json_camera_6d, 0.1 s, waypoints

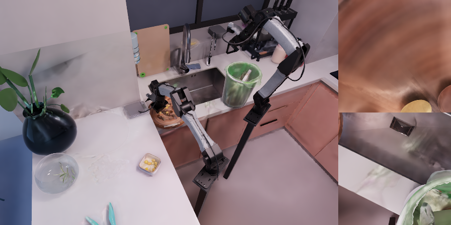R 357 -364 1171, -36 34 87, 65 -57 50, 98. L -73 -10 1417, -13 55 82, 70 -53 47, 18. Camera 969, 0 -65 -76
{"right": {"position": [0.357, -0.364, 1.171], "rotation": [-0.665, -0.746, 0.019, 0.655, -0.571, 0.496], "gripper": 0.098}, "left": {"position": [-0.073, -0.010, 1.417], "rotation": [-0.699, -0.639, 0.320, 0.703, -0.533, 0.471], "gripper": 0.018}}

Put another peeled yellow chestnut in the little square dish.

{"right": {"position": [0.357, -0.364, 1.171], "rotation": [-0.665, -0.746, 0.019, 0.654, -0.571, 0.496], "gripper": 0.098}, "left": {"position": [-0.063, -0.042, 1.365], "rotation": [-0.747, -0.619, 0.243, 0.645, -0.585, 0.491], "gripper": 0.012}}
